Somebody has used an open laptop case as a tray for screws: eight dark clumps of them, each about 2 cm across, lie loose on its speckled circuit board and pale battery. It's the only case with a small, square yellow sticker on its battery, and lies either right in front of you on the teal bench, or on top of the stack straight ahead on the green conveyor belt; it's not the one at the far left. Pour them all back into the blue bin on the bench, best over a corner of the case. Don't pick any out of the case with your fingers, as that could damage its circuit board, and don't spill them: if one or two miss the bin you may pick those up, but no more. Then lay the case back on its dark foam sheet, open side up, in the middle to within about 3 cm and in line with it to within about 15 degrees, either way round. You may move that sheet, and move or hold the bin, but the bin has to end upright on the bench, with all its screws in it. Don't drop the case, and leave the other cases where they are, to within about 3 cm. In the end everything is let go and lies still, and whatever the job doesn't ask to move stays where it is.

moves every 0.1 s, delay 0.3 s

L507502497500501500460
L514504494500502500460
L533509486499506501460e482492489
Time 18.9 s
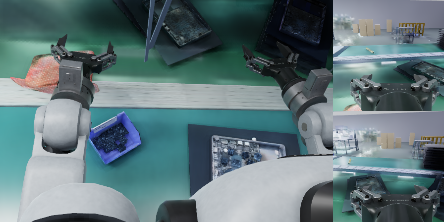C560 R591664398475525593597501526102e624661240 L483668390504528596600500496102e478660225

L547512480499510502460e475489487
L559514475498515502460
L562514474497517502466
L563513473497519503481
L564513473497521503493e474492505
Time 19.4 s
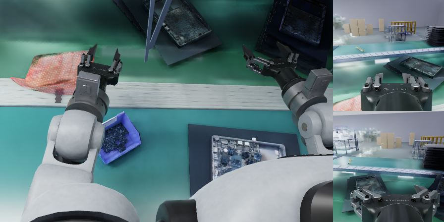C560 R591664398475525593597501526102e624661240 L498672384513530595599502486042e472657222

L563513473497523503500e472494513
L563511474498523504500
L562512474497524504500
L564513473496525504500
L561512475497526505500
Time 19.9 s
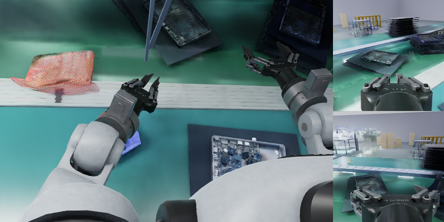C560 R591664398475525593597501526102e624661240 L530679371544536582587505451016e462654224

L562513474496527504500
L560513475496527505500
L560513475496528505500
L562512474496529505500
L561513476496529505500
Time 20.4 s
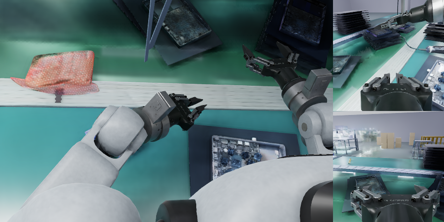C560 R591664398475525593597501526102e624661240 L563685356573544552555506417016e456655244

L554513478497526505500
L547512481497523504500
L532510487497516503500
L520507494499510503500
L507506497499504502500
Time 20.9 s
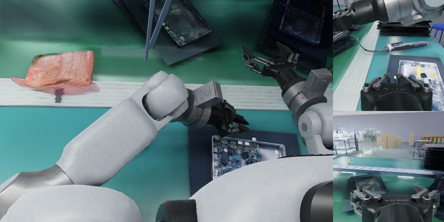C560 R591664398475525593597501526102e624661240 L594689343585552508508503400016e463656274

L503502498
L499502499e497497503
Le497497503
hold
hold
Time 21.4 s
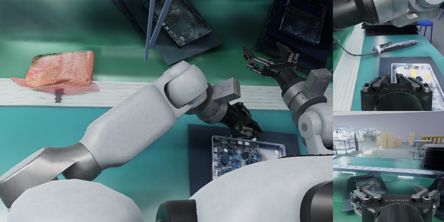C560 R591664398475525593597501526102e624661240 L601691340584554497495501400016e470655284

hold
L501507501
L502515501500501500500
L504521501
L506522501
L505519501500501500500
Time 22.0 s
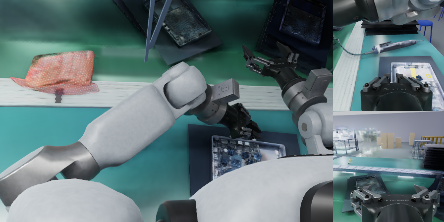C560 R591664398475525593597501526102e624661240 L601693340584554496495501400016e469655285

L504517500e502497507
L501512500e499496507
L500508500
L499505501
L500504500
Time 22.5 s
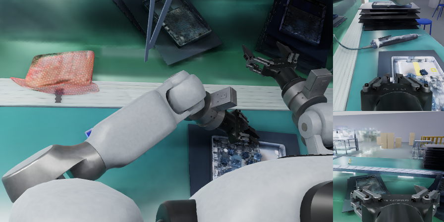C560 R591664398475525593597501526102e624661240 L604702341584554495493501400016e472655286

hold
hold
hold
hold
hold
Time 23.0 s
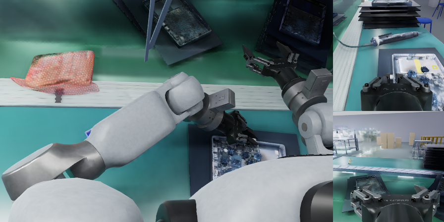C560 R591664398475525593597501526102e624661240 L604704341584554495493501400016e471654287

L500502499
L500502499
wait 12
L500501500500500500484
L500500500500500500484
L499500501500500501491
hold
L499495501
L499491501
L490485500501498500498
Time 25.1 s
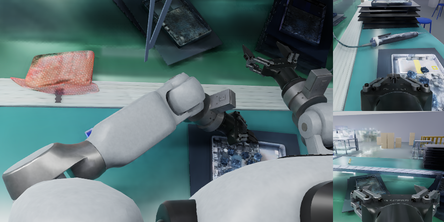C560 R591664398475525593597501526102e624661240 L604704340584554495493501400003e471654287

L482480499501497499498
L466478497501494499498e463494481
L456477494501491499498e455491472
L444479493502490501498
L442477491502490501498
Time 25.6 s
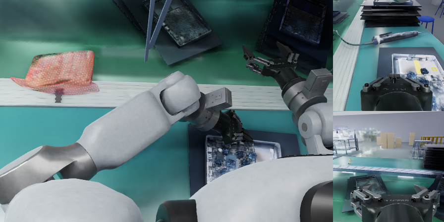C560 R591664398475525593597501526102e624661240 L598701340583556498497501400003e465653283

L440476493502490502498
L440477493502491503498
L440477495503492503498
L439477497503492504498
L439478499503492506498
